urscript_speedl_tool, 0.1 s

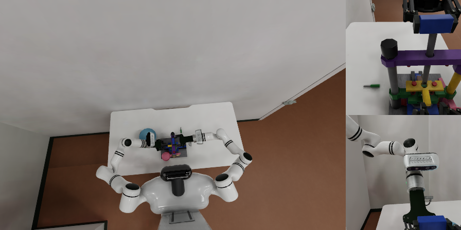R 3 1113 223, -96 25 -9, -10 0 100, 44. L -82 1222 212, 72 69 6, 8 -1 -100, 25. Camera 1396, -1 93 36, 100 1 0

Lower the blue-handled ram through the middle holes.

speedl(in_tool([-0.026, -0.002, 0.005, 0.03, -0.08, 0.07]), a=5) # right
rq_move(255) # right
speedl(in_tool([0.000, 0.000, 0.000, 0.00, 0.00, 0.00]), a=5) # left
rq_move(140) # left
